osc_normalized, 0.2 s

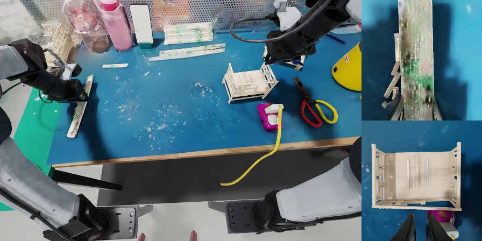R 394 -264 189, 32 4 -95, 11 -99 0, 13. L 401 351 16, 22 -16 -96, -5 -99 15, 28. Camera 51 4 543, 42 -2 -91, -4 -100 0

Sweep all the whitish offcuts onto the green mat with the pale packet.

[0.000, 0.000, 0.000, 0.000, 0.000, 0.000, 0.75, -0.011, 0.034, -0.001, -0.004, 0.005, -0.009, 1.00]
